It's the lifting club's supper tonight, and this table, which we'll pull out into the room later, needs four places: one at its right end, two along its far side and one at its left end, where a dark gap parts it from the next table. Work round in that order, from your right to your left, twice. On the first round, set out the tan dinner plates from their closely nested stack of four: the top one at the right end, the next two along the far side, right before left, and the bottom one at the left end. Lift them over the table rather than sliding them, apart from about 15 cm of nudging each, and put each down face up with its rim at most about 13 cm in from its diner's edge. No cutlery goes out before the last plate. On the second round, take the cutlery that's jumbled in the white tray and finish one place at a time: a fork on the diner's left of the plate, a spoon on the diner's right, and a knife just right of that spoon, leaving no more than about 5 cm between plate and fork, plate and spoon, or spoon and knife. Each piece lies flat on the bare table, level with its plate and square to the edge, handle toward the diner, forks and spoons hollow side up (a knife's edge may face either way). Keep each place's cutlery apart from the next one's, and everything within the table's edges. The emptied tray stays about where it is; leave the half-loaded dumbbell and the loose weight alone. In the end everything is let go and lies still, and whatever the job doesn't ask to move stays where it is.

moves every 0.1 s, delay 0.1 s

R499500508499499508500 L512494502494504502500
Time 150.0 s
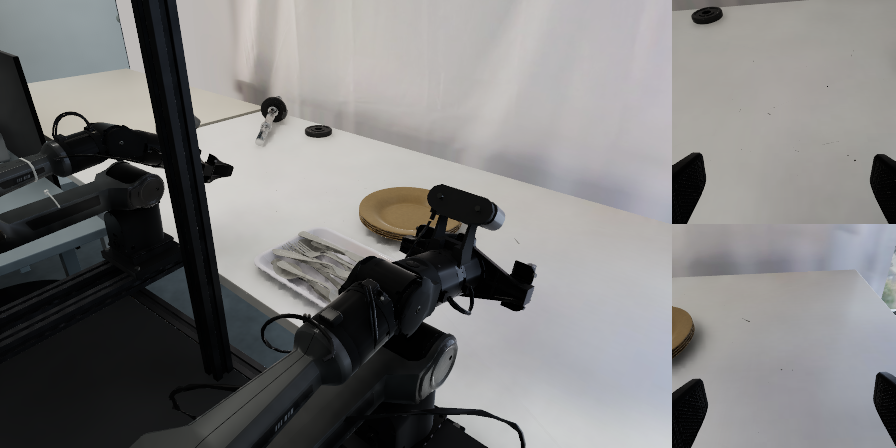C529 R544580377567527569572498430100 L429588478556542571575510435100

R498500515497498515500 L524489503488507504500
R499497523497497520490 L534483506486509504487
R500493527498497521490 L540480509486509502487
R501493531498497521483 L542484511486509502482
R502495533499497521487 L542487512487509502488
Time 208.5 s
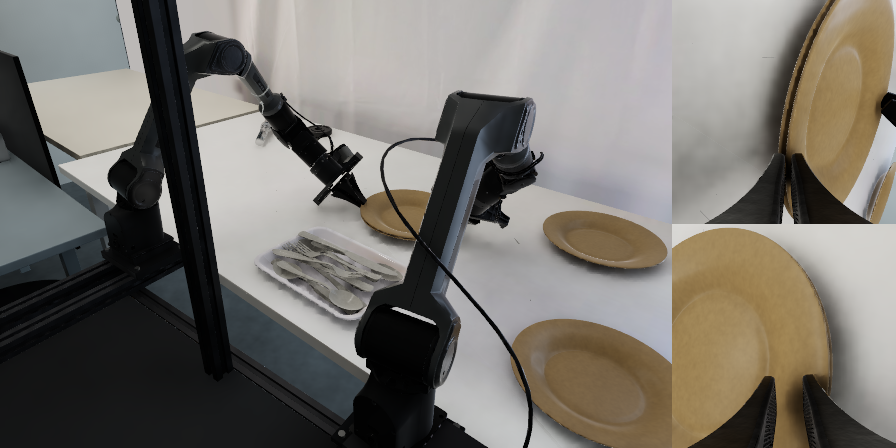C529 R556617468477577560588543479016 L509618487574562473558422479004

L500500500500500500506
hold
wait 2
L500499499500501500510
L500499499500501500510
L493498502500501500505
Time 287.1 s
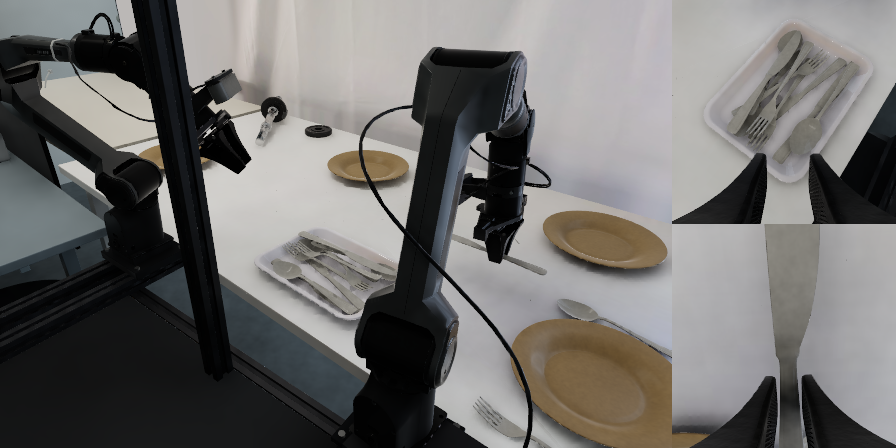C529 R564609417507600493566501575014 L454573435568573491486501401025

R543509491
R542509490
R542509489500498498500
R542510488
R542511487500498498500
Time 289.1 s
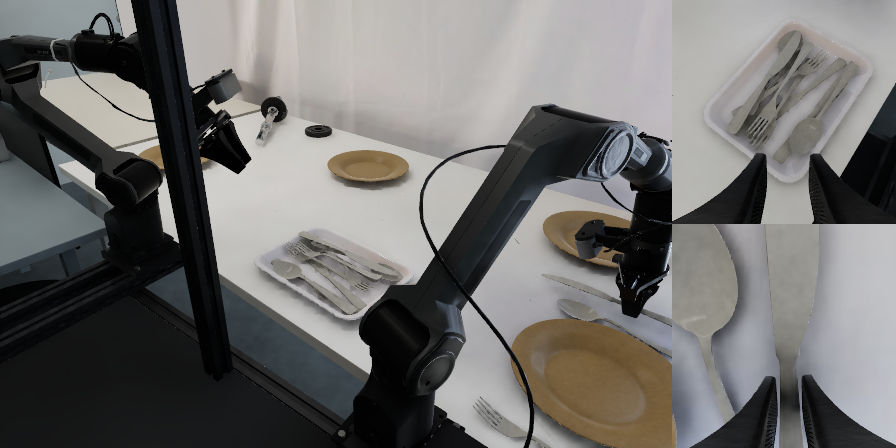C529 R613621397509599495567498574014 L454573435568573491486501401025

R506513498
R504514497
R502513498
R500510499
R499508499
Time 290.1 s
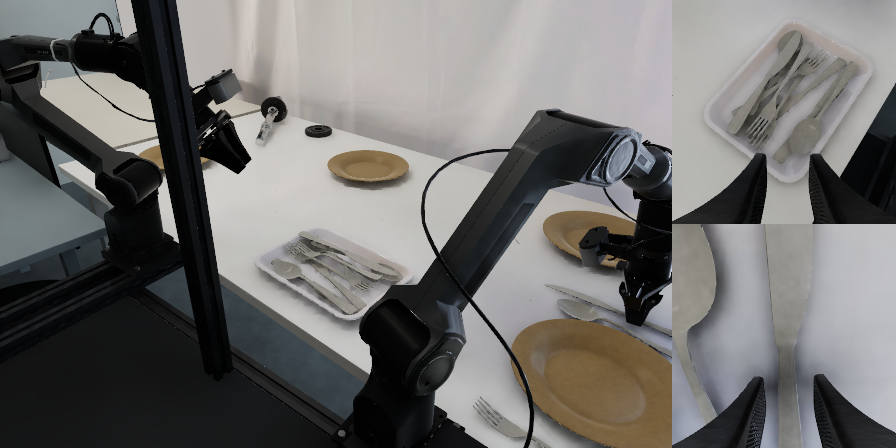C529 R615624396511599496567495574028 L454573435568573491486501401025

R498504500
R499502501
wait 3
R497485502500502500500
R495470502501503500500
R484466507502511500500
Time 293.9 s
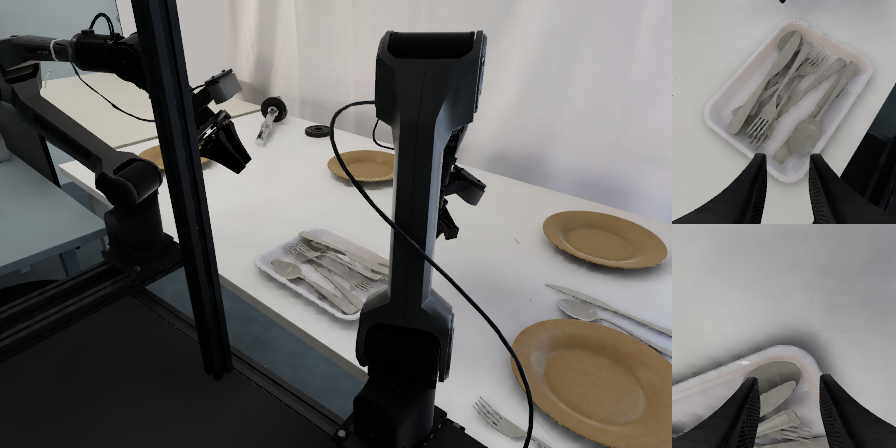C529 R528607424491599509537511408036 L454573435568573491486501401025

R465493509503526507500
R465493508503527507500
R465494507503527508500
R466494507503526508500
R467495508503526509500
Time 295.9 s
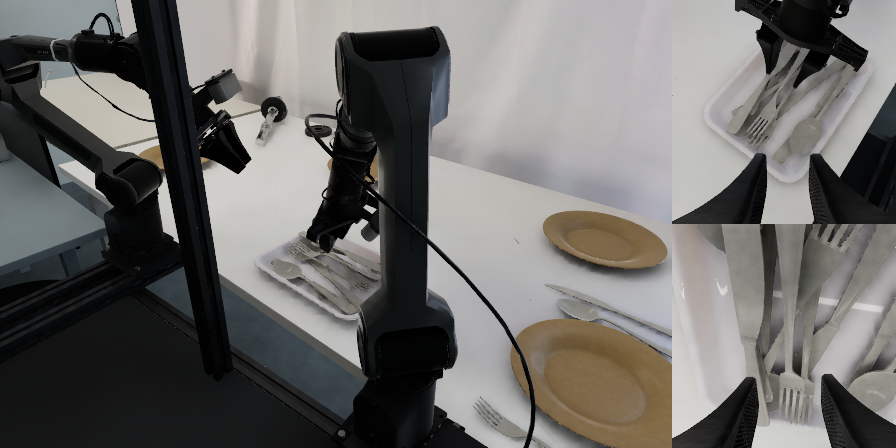C529 R492610431482595528444514418037 L454573435568573491486501401025

hold
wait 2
R498508502500501501495
R497514504500501501495
R497516505500501501493
R498514505500500501493
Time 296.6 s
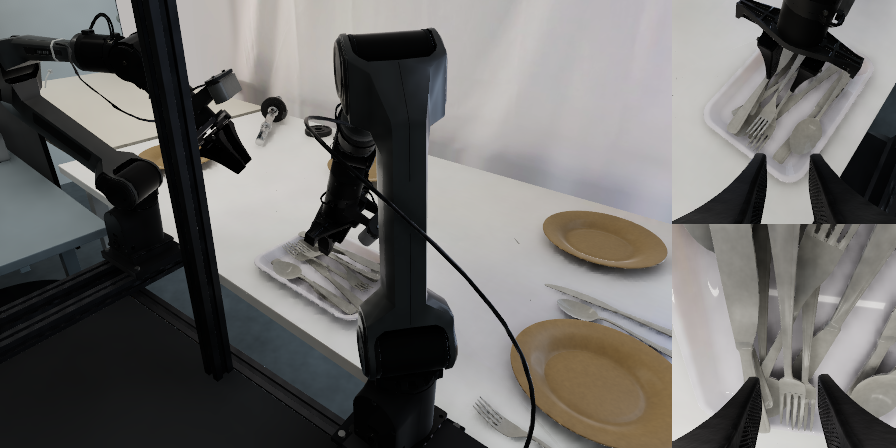C529 R491613432482594528442513419032 L454573435568573491486501401025

R498511504501499501493
R498509503501499500493
R499506503501499500495
R499506503
R499507503
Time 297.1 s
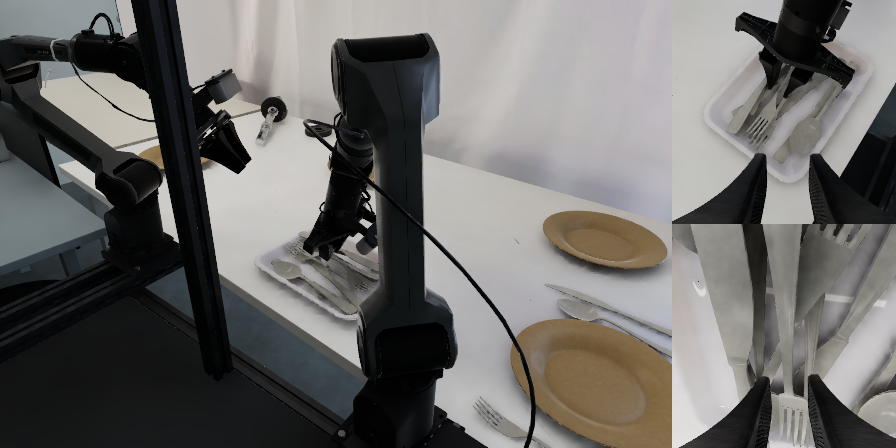C529 R490617433481594528442512419021 L454573435568573491486501401025

R498507503
R498506502
R499503502
hold
hold
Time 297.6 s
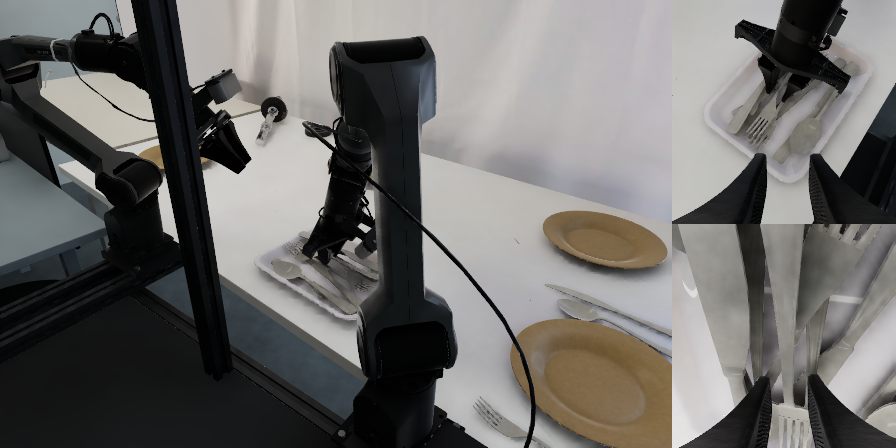C529 R490619434481594528442512419021 L454573435568573491486501401025

hold
R500500500500499500479
R500500500500500500479
R500501499499500500493
hold
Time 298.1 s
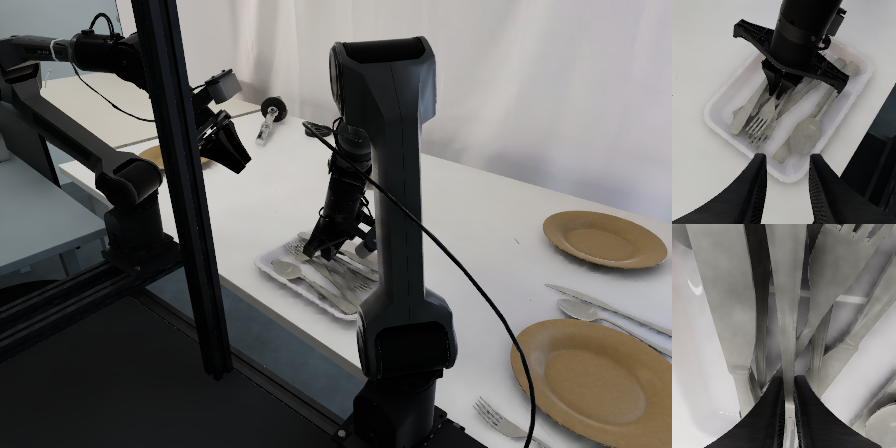C529 R490619434481594529443513419005 L454573435568573491486501401025

hold
hold
R500493499
R500485499
R502478492
R505470488
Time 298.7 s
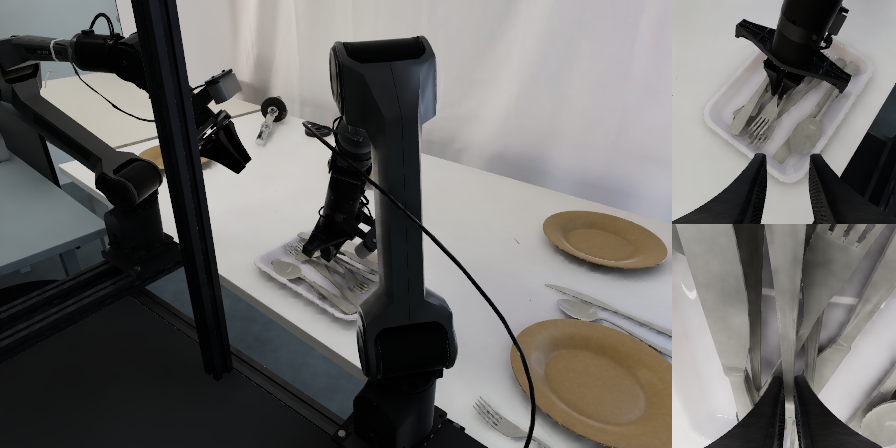C529 R489618433481594527442511419005 L454573435568573491486501401025

R508469481
R511473473
R513476468
R513476467
R509483478
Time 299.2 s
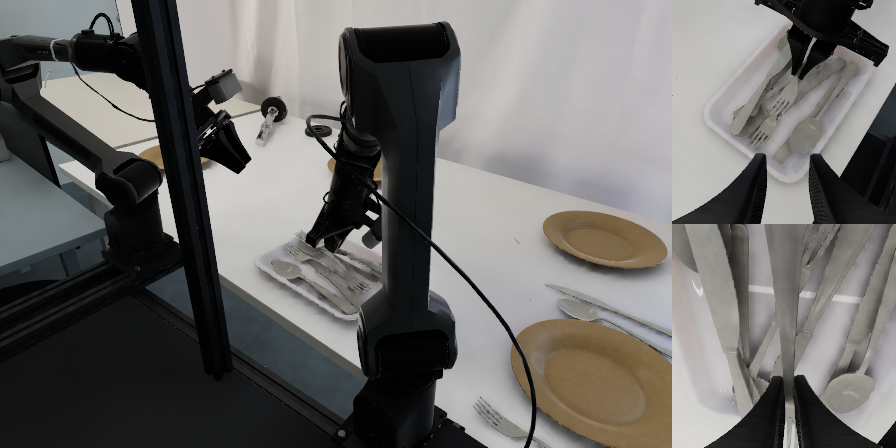C529 R492608424480594528442512419005 L454573435568573491486501401025

R506490489
R504495497
R503496500
R503496500
R503496500
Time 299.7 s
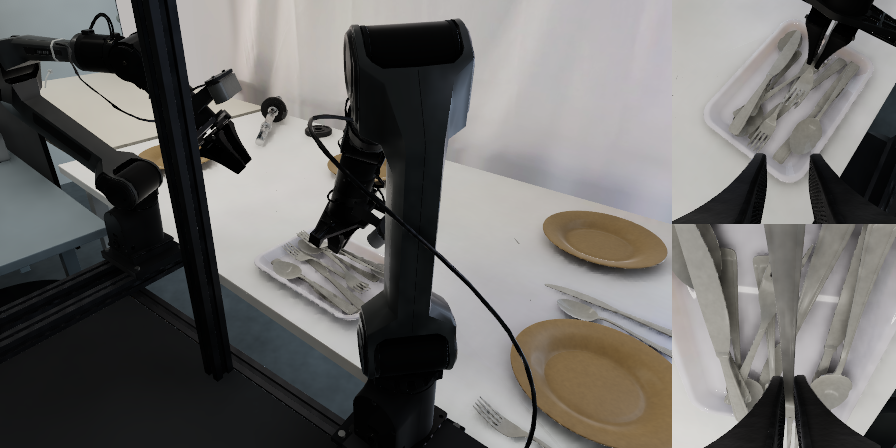C529 R493605419480594527442511419005 L454573435568573491486501401025

R502497500
R501498500
hold
hold
hold
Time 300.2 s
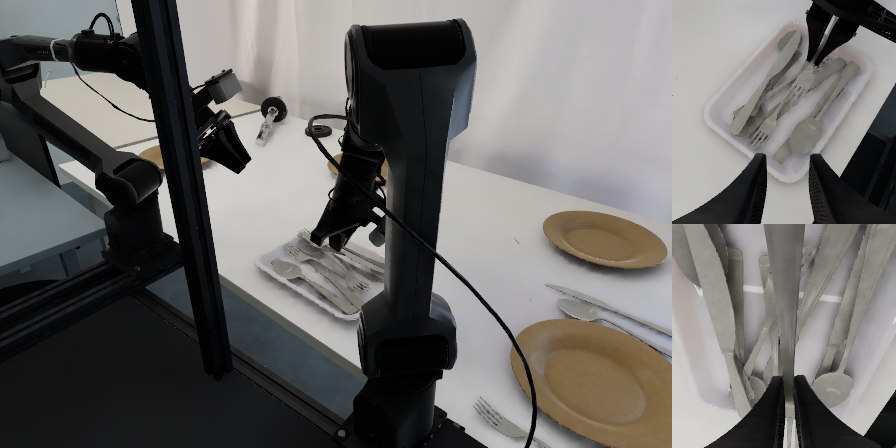C529 R494604419481594528443513419005 L454573435568573491486501401025

hold
R514500501500497497506
R528500502500493494500
R538500503501490492500
R541499504501488491500
R541498505501488491500
R541498506501488491500
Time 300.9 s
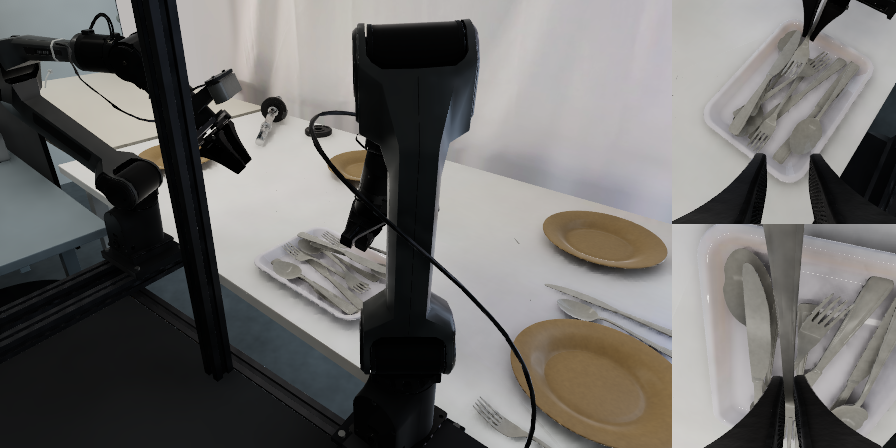C529 R507604420486595528450517415006 L454573435568573491486501401025

R541498505501488491500
R541499505501488491500
R541498505501487491500
R542498505501487491500
R542498505501488492500
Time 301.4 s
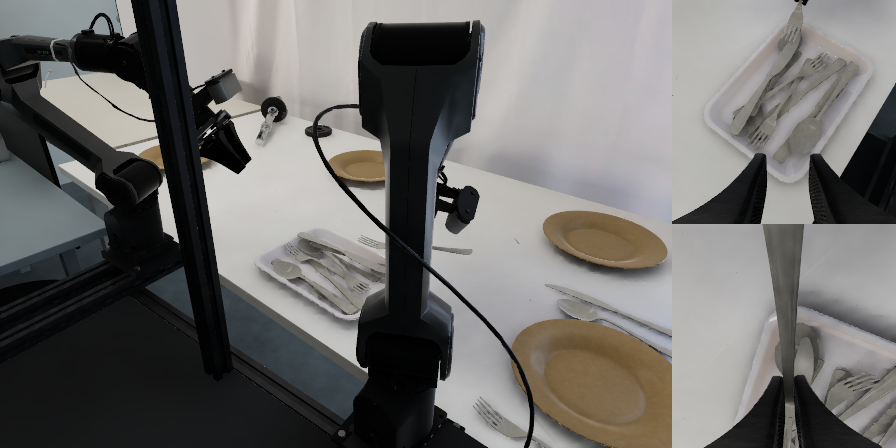C529 R524603420493596527465523409006 L454573435568573491486501401025

R542498504501488492500
R542498504501488491500
R542498504501488491500
R543497504501488491500
R543497503501488491500
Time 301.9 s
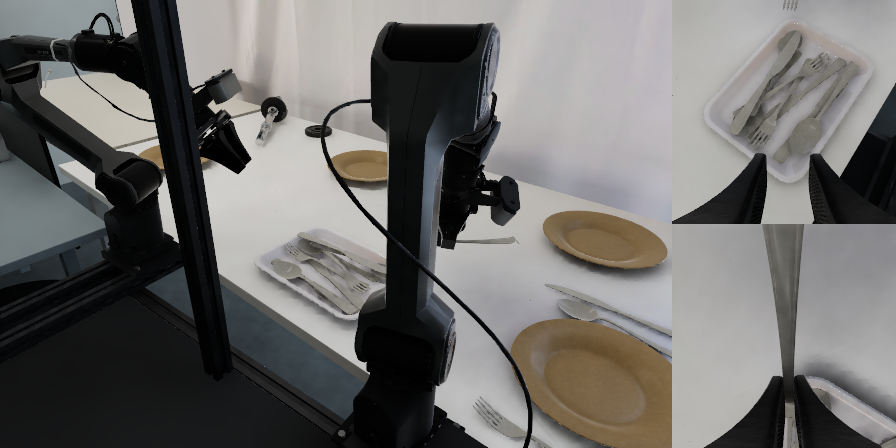C529 R541603420499596527481527405006 L454573435568573491486501401025

R543497503501488491500
R543498503501488491500
R544498502501488491500
R544497502501488491500
R544497502501488491500
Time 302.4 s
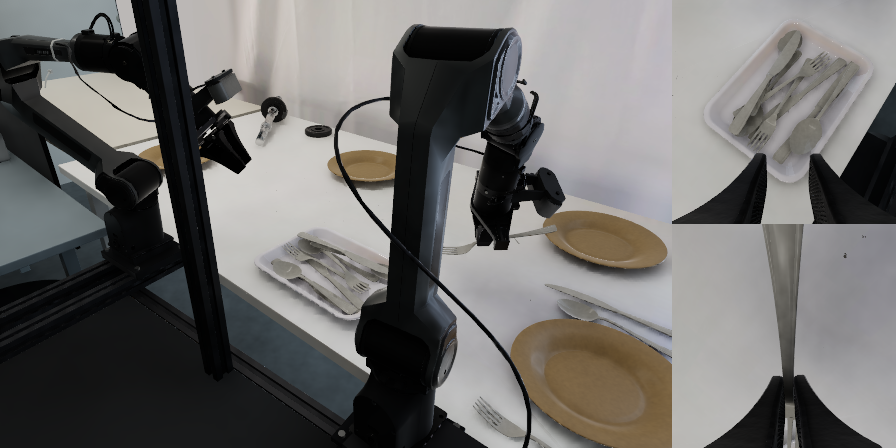C529 R559602420506596529498529404006 L454573435568573491486501401025

R543497502501488491500
R543497502501488491500
R543496502502488491500
R543496501502488491500
R544496501502488491500
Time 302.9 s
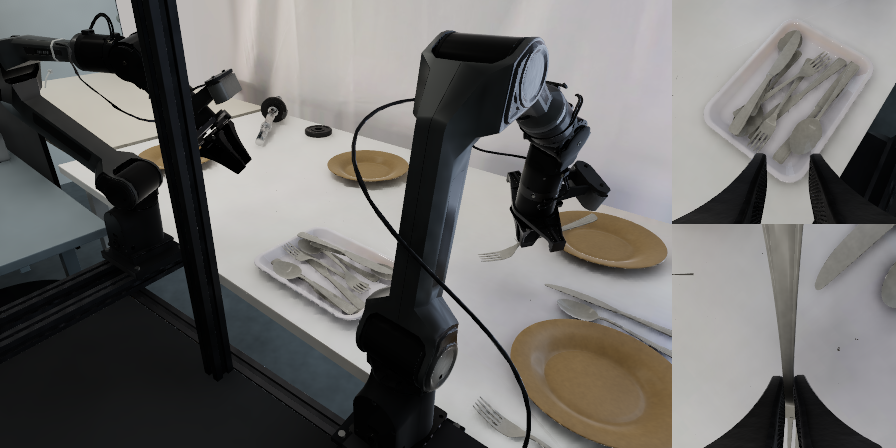C529 R576602418512594530516528405006 L454573435568573491486501401025

R543497502502489491500
R543497502502489491500
R543497501502489490500
R544496501502489490500
R544496500502489490500
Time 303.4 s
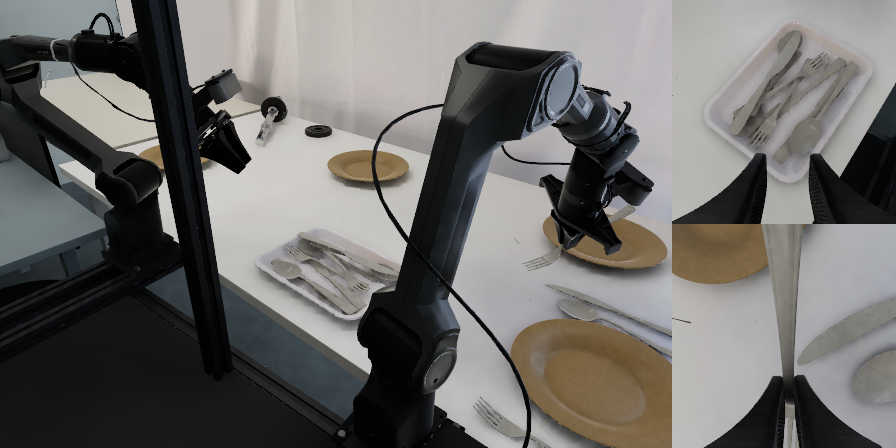C529 R593601416518592534533526409006 L454573435568573491486501401025

R544496500502489490500
R544497500502489490500
R544498500502489489500
R544498499502489489500
R544498498502489489500
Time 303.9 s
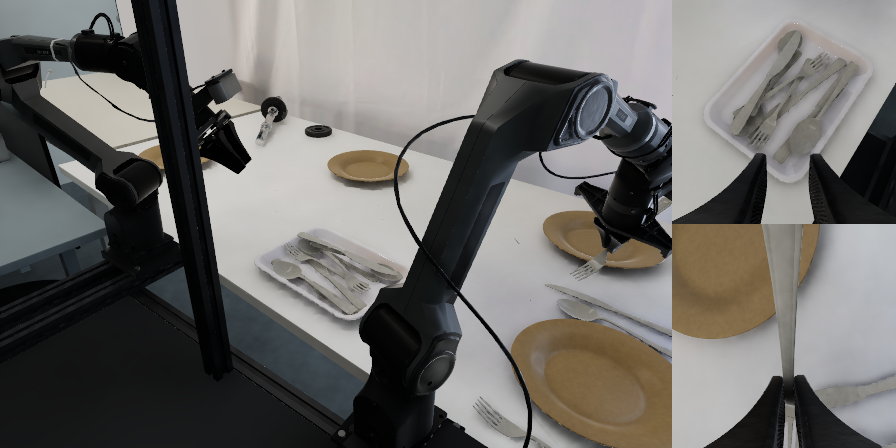C529 R611602414524589538549522416006 L454573435568573491486501401025

R544499498503489488500
R544499498503489488500
R544501498502489488500
R544502498502489488500
R540504498502490488500
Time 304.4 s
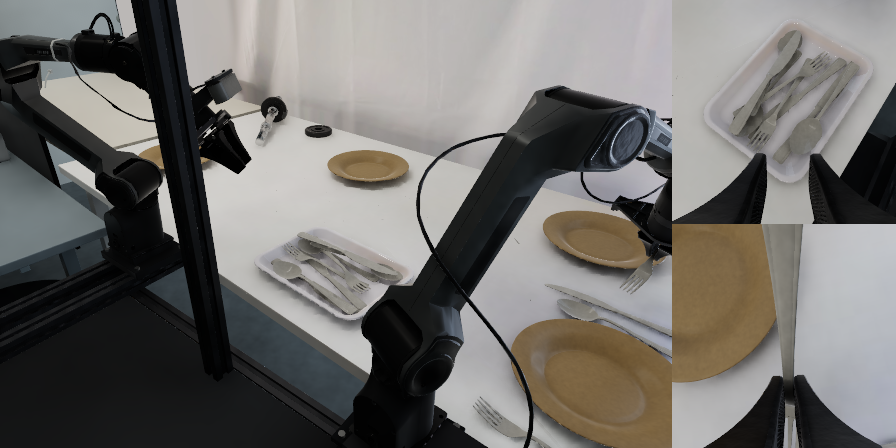C529 R628603412530585543564515425006 L454573435568573491486501401025

R537505498502491489500
R531509502502493491500
R528511505502495493500
R524513513502497495500
R523513520502498496500
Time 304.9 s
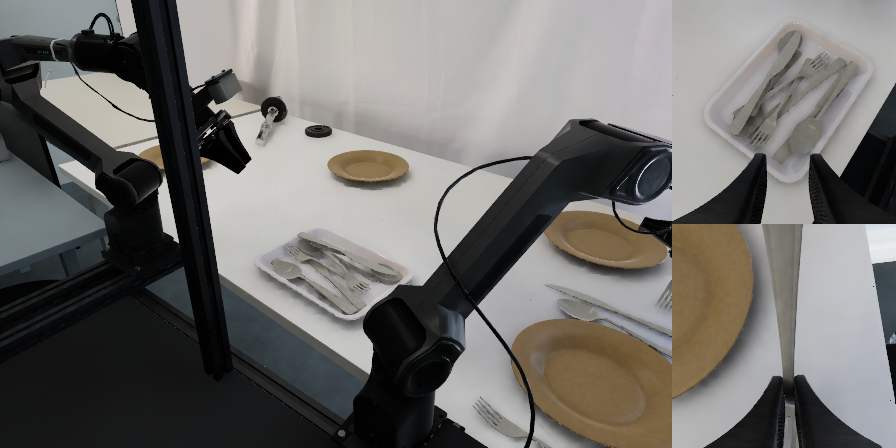C529 R640609410534581547573509432006 L454573435568573491486501401025

R522514524502499497500
R519520526
R515526526
R512531525500499501506
R509531521
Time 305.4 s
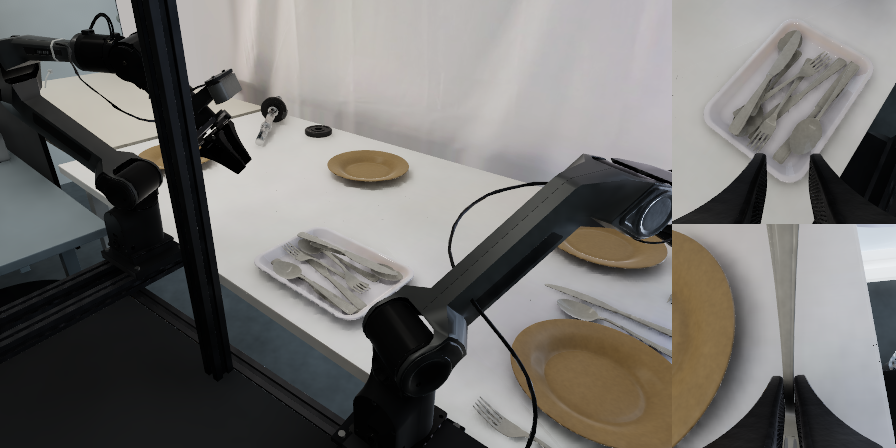C529 R650614418537579549573508432006 L454573435568573491486501401025

R506529518
R503520513
R500513509
R497512506
R496512504
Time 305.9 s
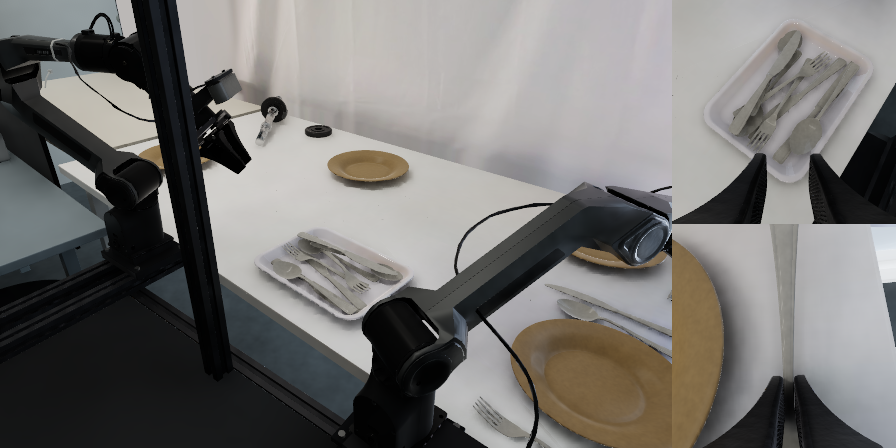C529 R653620422537579549573508432006 L454573435568573491486501401025

R496512504
R496512504
R496511504499499501515
R496510504499499501515
R498505503499499500508
R503493500
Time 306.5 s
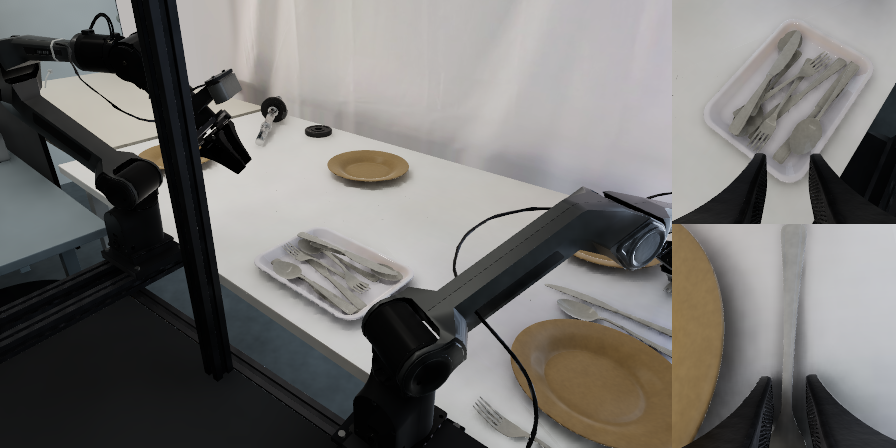C529 R651625423535580549573509433019 L454573435568573491486501401025

R502494500
R502494500
R502482500
R502470500
R499454498501501499512
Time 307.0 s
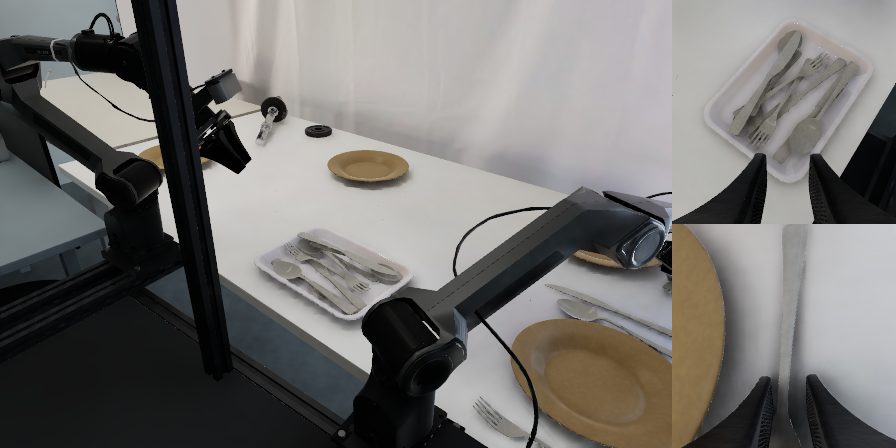C529 R651624423535581548574508433020 L454573435568573491486501401025

R497440497502501499512
R498451498502501498506
R499469499
R501486499
R500494499
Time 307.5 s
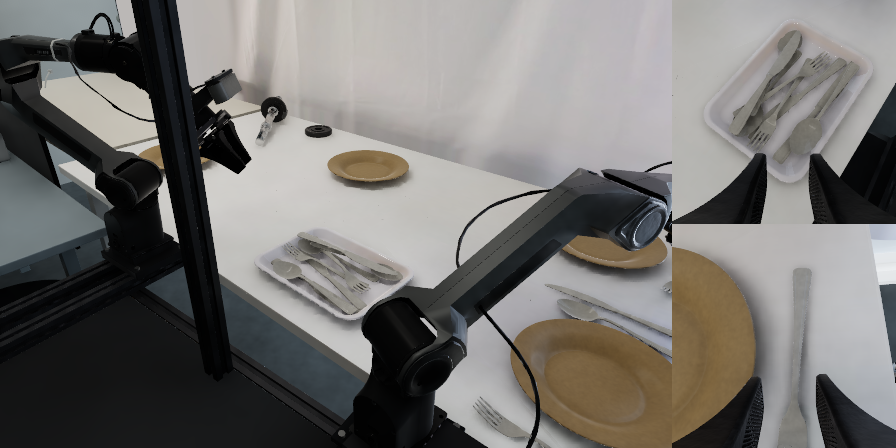C529 R651610423536580549574508433031 L454573435568573491486501401025

R500494499
R500494499
R500494500
R501494500
R501495499
R501496499
